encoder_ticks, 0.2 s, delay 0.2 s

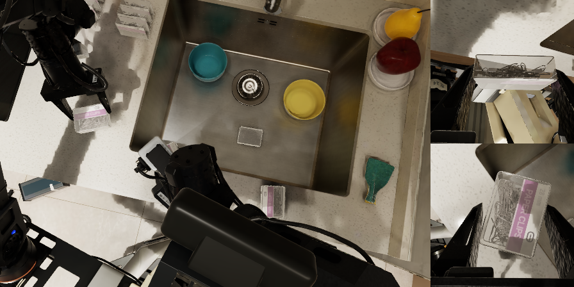R joints 67 119 -81 -5 -18 -22, 253 135 297, 24 60 -76, 93 -36 2, 56. L joints 11 104 -87 74 -19 -22, 269 330 291, -41 -34 -85, 62 -78 1, 67. Camera 241 33 903, 14 7 -99, 45 -89 0
2812,3406,1130,1996,1839,1796,56,2174,3233,1053,2885,1827,1798,67

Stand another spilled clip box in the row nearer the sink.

2831,3523,946,2127,1941,1676,37,2175,3233,1053,2885,1827,1798,55
